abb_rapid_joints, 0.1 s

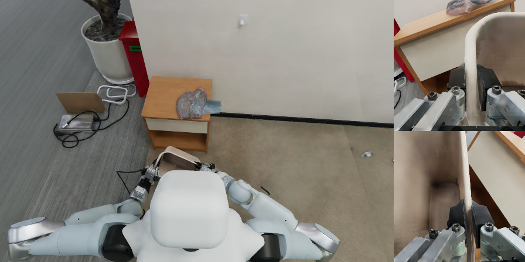R joints -57 37 -13 129 5 -22 -7, 406 5 410, 63 68 -37, 75 -41 53, 7. L joints 77 -12 13 -132 -30 -12 -46, 412 191 436, 95 -28 -15, -32 -91 -26, 11. Camera -99 -17 1483, 55 1 -84, 3 -100 0
T_ROB_R: MoveAbsJ [-56.9,37.1,-13.1,128.9,4.9,-22.1,-6.6], vmax, fine, tool0;
T_ROB_R: g_MoveTo 7.0;
T_ROB_L: MoveAbsJ [77.5,-11.9,13.2,-131.7,-29.7,-12.5,-45.5], vmax, fine, tool0;
T_ROB_L: g_MoveTo 11.1;

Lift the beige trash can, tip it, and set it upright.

T_ROB_R: MoveAbsJ [-48.4,43.6,-13.6,126.0,10.2,-33.1,-15.2], vmax, fine, tool0;
T_ROB_R: g_MoveTo 0.0;
T_ROB_L: MoveAbsJ [73.9,-5.9,9.4,-132.1,-47.0,-9.9,-37.8], vmax, fine, tool0;
T_ROB_L: g_MoveTo 0.0;
